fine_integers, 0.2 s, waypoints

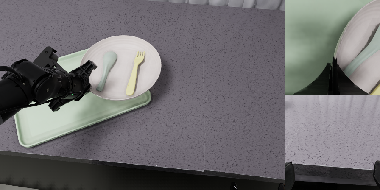R 176 -274 45, 94 11 -31, 11 -99 -2, 100. L 367 156 84, 53 -14 -84, 62 -61 50, 3. Camera 14 -38 645, 53 7 -85, 13 -99 0
17619,-27433,4460,-24823,-1160,-17925,9980,36723,15604,8361,24500,11367,6164,322

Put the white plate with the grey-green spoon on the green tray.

17621,-27436,4465,-24823,-1162,-17930,9980,35232,19341,6747,24260,13064,6669,0
